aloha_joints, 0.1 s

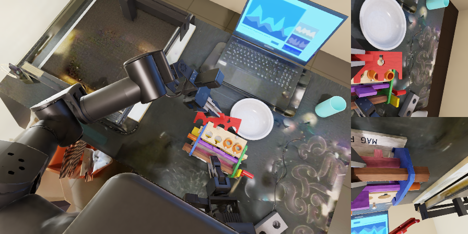R joints 10 -49 60 -118 47 30 -7, 286 -72 89, 75 50 -43, 49 0 87, 20. L joints -26 29 -38 -106 9 46 -60, 418 4 204, -1 -78 -62, -98 -10 14, 10. Camera 166 16 899, 24 13 -96, 49 -87 0
[-0.445, 0.507, -0.671, -1.842, 0.161, 0.801, -1.040, 0.09, 0.169, -0.847, 1.051, -2.067, 0.820, 0.518, -0.124, 0.19]

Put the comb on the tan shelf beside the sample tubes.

[-0.652, 0.440, -0.868, -1.825, 0.171, 0.944, -0.990, 0.00, 0.169, -0.847, 1.051, -2.067, 0.820, 0.518, -0.124, 0.00]
